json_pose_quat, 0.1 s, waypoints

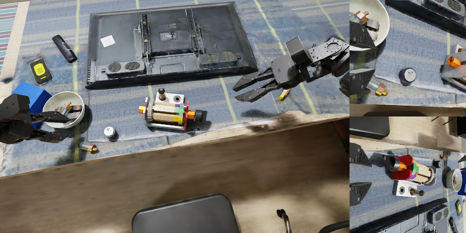R 458 -234 142, 7 71 -70, 100 -9 0, 28. L 453 347 101, 22 -43 -88, -97 -16 -17, 38. Camera 184 30 691, 38 -7 -92, -17 -98 0
{"right": {"position": [0.458, -0.234, 0.142], "rotation": [0.262, -0.680, -0.620, -0.289], "gripper": 0.028}, "left": {"position": [0.453, 0.347, 0.101], "rotation": [0.090, 0.725, -0.642, 0.232], "gripper": 0.038}}

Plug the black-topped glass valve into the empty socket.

{"right": {"rotation": [0.261, -0.683, -0.619, -0.286], "gripper": 0.029}, "left": {"position": [0.403, 0.307, 0.077], "rotation": [0.018, 0.594, -0.803, 0.051], "gripper": 0.039}}
